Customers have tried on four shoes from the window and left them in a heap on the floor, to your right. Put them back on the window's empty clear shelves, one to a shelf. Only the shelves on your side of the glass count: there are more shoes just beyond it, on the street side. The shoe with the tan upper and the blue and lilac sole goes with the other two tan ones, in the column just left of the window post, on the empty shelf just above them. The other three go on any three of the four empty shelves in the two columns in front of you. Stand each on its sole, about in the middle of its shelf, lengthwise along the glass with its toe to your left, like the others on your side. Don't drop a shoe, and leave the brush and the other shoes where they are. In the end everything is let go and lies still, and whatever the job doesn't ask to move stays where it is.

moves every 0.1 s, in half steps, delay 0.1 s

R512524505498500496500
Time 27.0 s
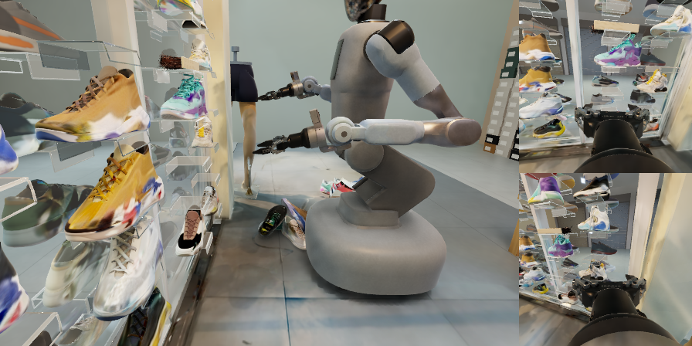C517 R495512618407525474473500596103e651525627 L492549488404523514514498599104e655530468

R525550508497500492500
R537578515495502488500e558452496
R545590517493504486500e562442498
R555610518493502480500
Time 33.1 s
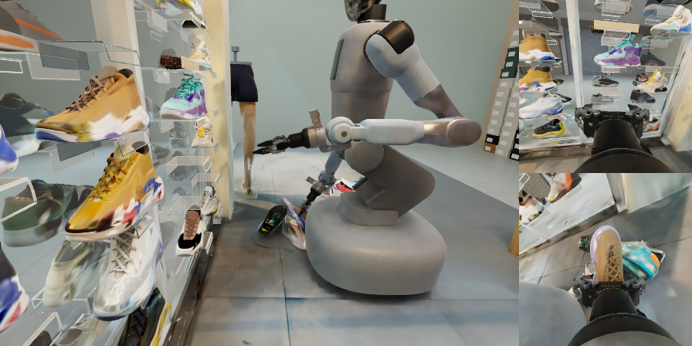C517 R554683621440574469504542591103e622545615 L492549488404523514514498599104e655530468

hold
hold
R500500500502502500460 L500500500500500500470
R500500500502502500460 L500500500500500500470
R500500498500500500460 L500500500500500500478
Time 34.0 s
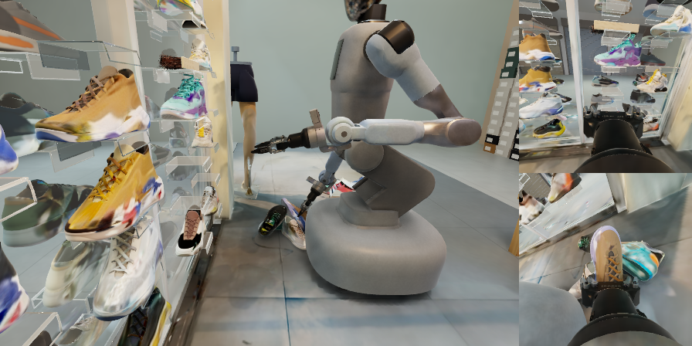C517 R554682621440573469504541591078e623545615 L492549488404523514514498599074e655530468

hold
hold
hold
L502502498486502503500
L504502496472504506500
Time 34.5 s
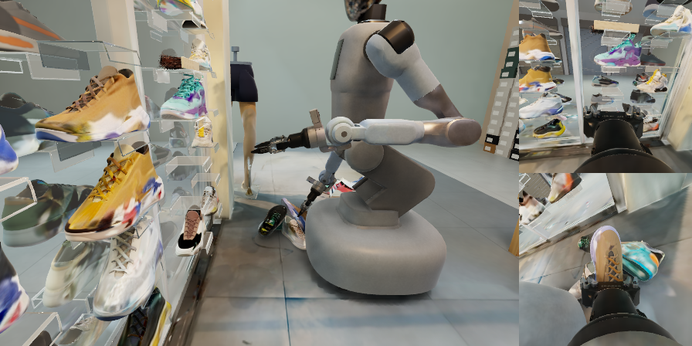C517 R554682621439573469504541591078e625544615 L492548487404523514515503599074e655529465

R498474500 L506506498466508506500e495478426
R498446500 L508508497462508507500e492476416
R492412497 L510510499454510507500
R484396495 L510510501452510507500
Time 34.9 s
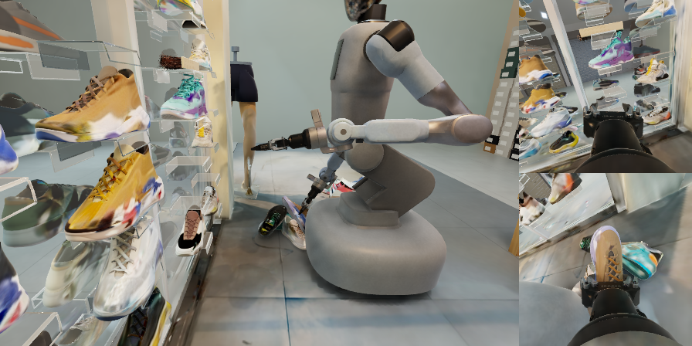C517 R556675621441575469506542591078e635540615 L493549486403521512519532593074e654526454

R466388474501492510490 L510508497450510507500
R455390457503488512490e567456513 L510508497448510508500
R439402432503484514490e545466513 L510508499449510510500
R434412410503478516490 L510508499449510510500
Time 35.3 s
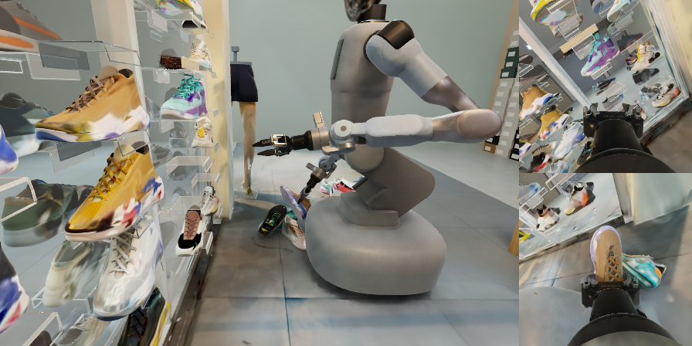C517 R549655614440572467498540591078e649533615 L494549485402518512521566573074e652522445

R429420397503476518490 L512510499450510507500
R429422397503478518490 L510508501450510507500
R430424393503478516490 L510508501448508508500
R432422392503476516490e491502513 L510508503449508510500
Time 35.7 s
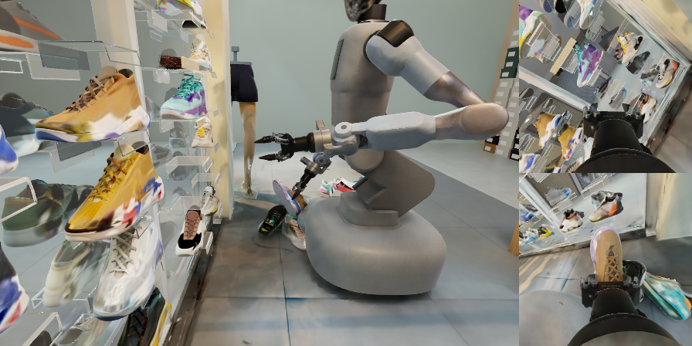C517 R537642593439568459479536591078e650532616 L496549484402516511519589541074e650518437

R430420393501476518490e483506517 L512508505451510509500
R429420395503476520490 L512510503448510508500
R431422395503478518490 L512508503448510508500
R432420390503476518490 L513510507448510508500
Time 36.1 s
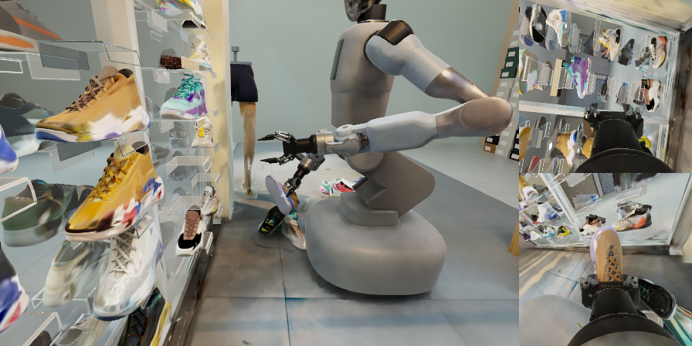C517 R525629572440563450460531586078e647534617 L497549485402512513513599503074e647514430

R432416388501476520490 L511510507448510508500e495490488
R434416390501476520490 L511510507450510507500e504496500
R436420390501476518490e444526508 L510510503451508509500
R436418390501476518490e434526509 L512512501449508510500
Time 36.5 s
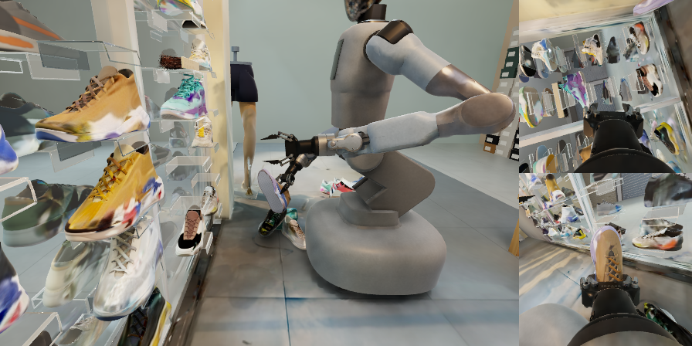C517 R513615550443557441443524579078e638539616 L499550486402510515504593465074e645512428

R440418390503476520490 L513514507448510508500e511498507
R442418392503476520490 L511512507448510508500e523504520
R442418388501476518490 L512514499450506507500
R442416388501476518490 L512514501451508509500
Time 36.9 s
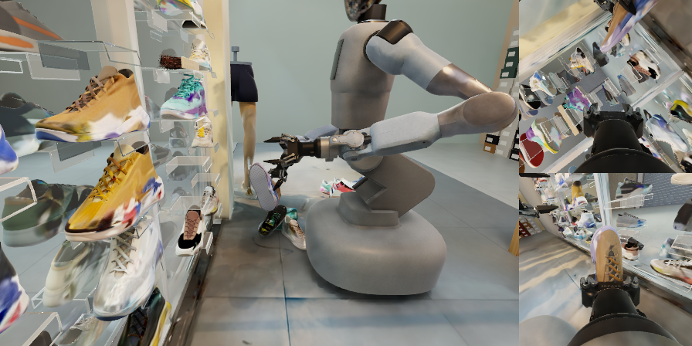C517 R502601528448554433428514568078e623544616 L501551488402510518495573432074e647511428

R446420389501476520490e401520493 L513514507451510509500e515500511
R450424393503476518490e395514493 L513518507448508508500e521502519
R458438413503480516490 L512516499450506507500
R463444426501482514490 L512514501454508507500
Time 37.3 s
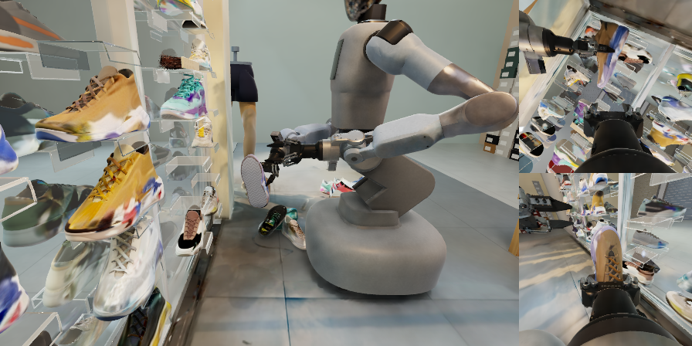C517 R493588508454550427417504555078e606548613 L504553490403510521484542411074e648511429

R474458440501486510490 L510516503464506504500e509498507
R475462452501490508490 L508514501472504504500e511502511
R486476471500494506490e459494509 L506510498476502504500
R493486488e471492522 L506512498476502504500
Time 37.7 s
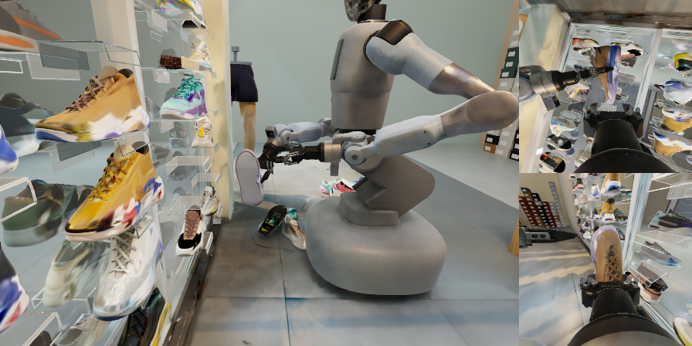C517 R489581498457548423413500549078e596548611 L505554490403511523479519404074e649510429

R498494500 L504508500486502503500
R498492498 L504508500
R496490498 L502506500
R496490498
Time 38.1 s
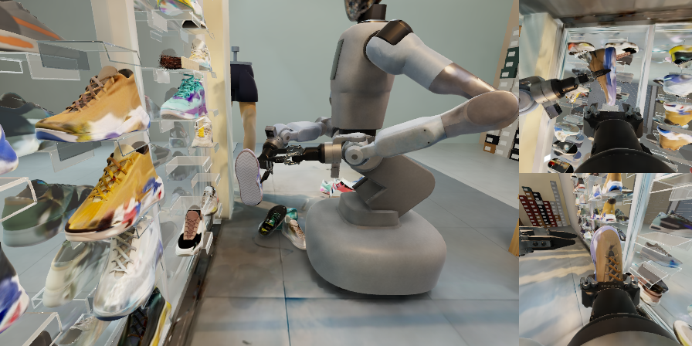C517 R489582498457549424412499548078e593547613 L506555490403511523478513403074e649510429

R498492498
R498494500
R500496500
hold
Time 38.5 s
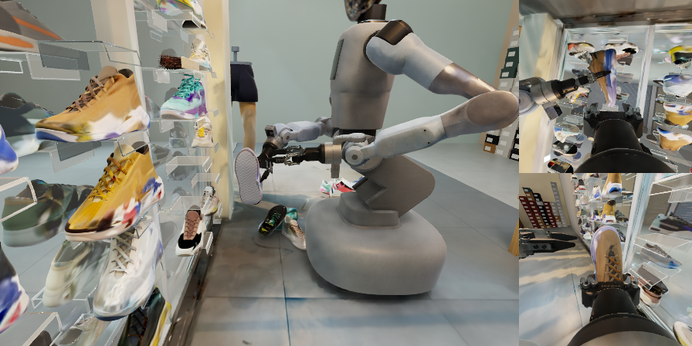C517 R489581498457548423413499548078e593547613 L506555490403511523478513403074e649511429

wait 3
L476502504500500496500
L453506509501502492500
L433500513502502494500
L425502515502502496500
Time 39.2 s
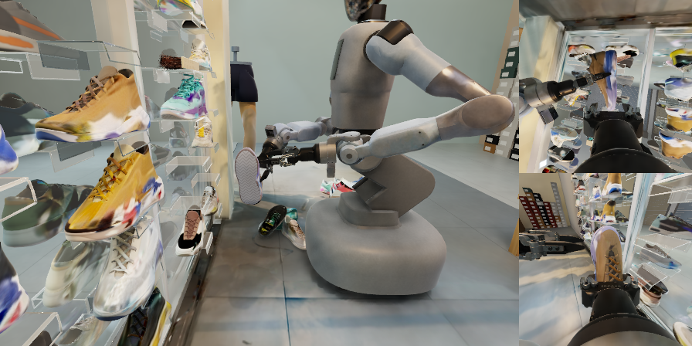C517 R489581498457548423413499548078e593547613 L498557492404516524478515404074e644516430

L427504515e438548504
L433504515e440544504
L445506512
L454504507
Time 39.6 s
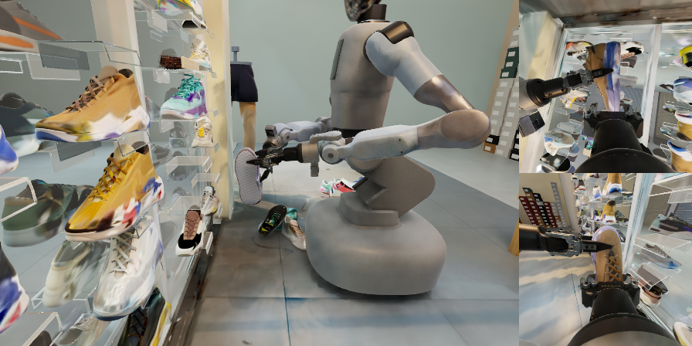C517 R489581498457548423413499548078e593547613 L486559495405516525478516404074e634524431

L474502504
L490500501
hold
hold
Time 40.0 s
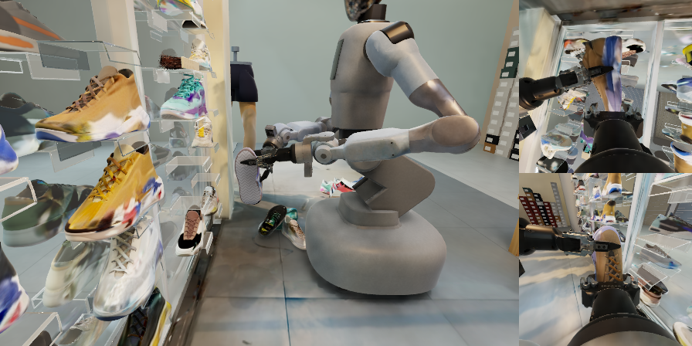C517 R489581498457548423413499548078e593547613 L483559496404516525478516404074e631526432

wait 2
L498500500500500500460
L500500500500500500460
L500500500500500500460
L500500500500500500460
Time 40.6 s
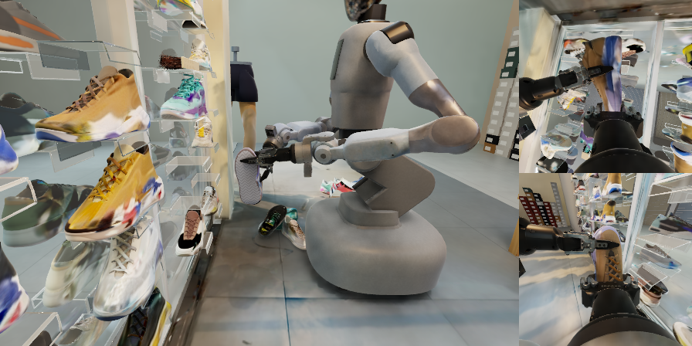C517 R489581498457548423413499548078e593547613 L482559495404516525478516404040e631527432

L500498500500500500461
L500498500500500500462
L500498500500500500462
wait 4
R500498498500500500527
